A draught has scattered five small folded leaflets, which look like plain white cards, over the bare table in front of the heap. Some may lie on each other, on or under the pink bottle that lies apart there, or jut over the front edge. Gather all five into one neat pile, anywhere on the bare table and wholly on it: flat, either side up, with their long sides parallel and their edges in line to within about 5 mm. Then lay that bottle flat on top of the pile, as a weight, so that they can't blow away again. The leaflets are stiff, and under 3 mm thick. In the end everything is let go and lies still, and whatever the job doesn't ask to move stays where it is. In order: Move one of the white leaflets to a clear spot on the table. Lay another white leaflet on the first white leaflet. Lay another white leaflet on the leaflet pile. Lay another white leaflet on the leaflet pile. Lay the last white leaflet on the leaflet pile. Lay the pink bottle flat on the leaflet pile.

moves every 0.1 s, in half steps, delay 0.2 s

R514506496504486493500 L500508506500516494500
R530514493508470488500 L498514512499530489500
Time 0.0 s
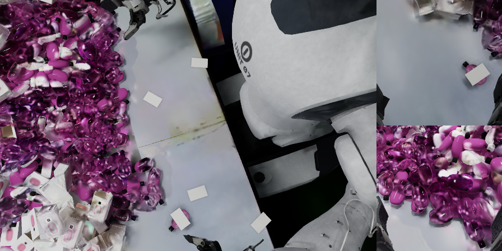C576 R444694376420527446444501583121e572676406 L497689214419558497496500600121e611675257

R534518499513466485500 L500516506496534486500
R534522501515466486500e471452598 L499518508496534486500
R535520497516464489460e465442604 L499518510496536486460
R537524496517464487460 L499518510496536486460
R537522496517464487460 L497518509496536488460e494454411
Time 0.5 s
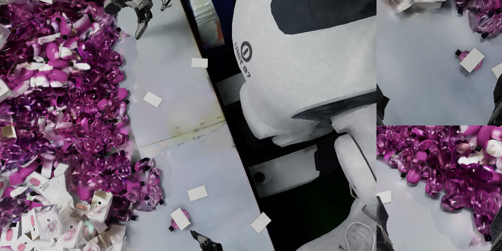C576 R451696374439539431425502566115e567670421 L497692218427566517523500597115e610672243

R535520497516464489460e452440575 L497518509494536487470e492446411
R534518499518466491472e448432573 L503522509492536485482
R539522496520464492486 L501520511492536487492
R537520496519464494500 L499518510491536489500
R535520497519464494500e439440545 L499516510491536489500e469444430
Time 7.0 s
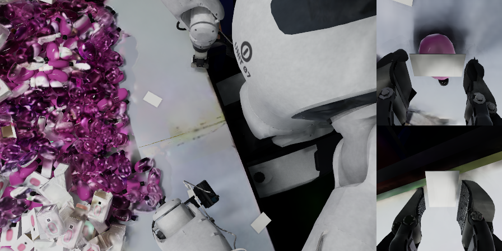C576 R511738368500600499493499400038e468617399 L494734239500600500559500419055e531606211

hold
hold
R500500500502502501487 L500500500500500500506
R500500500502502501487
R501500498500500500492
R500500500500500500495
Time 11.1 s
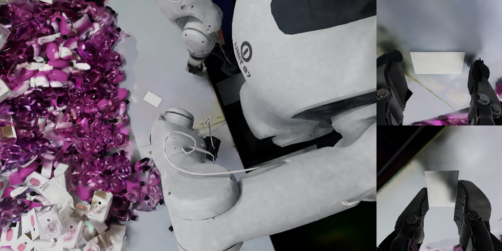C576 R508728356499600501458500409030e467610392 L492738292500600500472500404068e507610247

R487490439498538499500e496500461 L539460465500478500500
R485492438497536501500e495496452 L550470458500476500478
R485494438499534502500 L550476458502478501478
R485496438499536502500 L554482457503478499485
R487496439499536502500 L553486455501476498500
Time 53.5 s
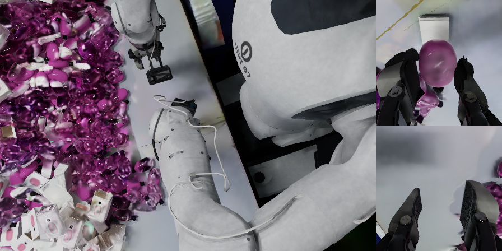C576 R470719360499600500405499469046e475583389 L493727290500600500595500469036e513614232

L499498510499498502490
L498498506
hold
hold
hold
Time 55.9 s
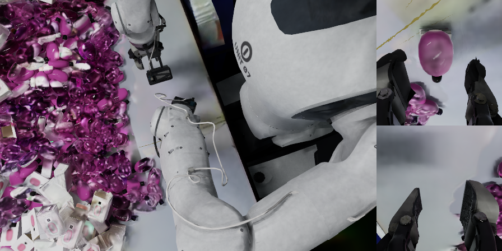C576 R470719360499600500405499469046e475583389 L493729293500600499596500471060e512616234

L502432518
L504434525
L504436527
L502462520
L499486510
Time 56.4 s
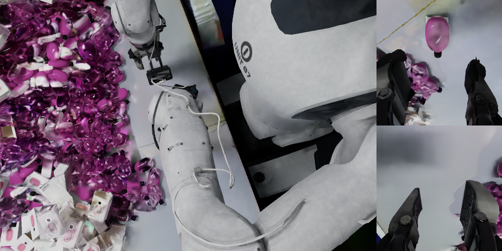C576 R470719360499600500405499469046e475583389 L494712296501600499596499471060e513609231

hold
hold
hold
hold
hold
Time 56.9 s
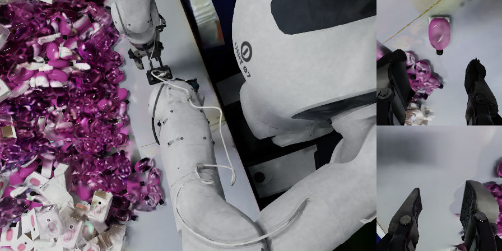C576 R470719360499600500405499469046e475583389 L494709298500600500595500470060e513607232

hold
hold
hold
hold
hold
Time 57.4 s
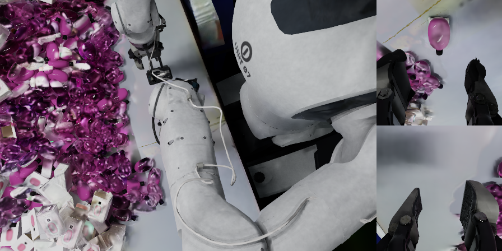C576 R470719360499600500405499469046e475583389 L495709298500600500595500470060e513607232

hold
hold
hold
hold
hold
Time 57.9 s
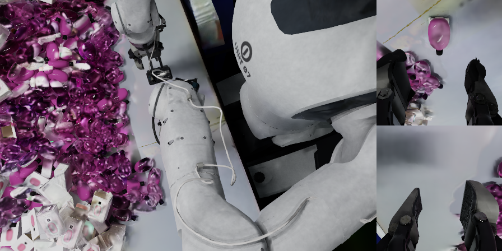C576 R470719360499600500405499469046e475583389 L495709298500600500595500470060e513607232

done
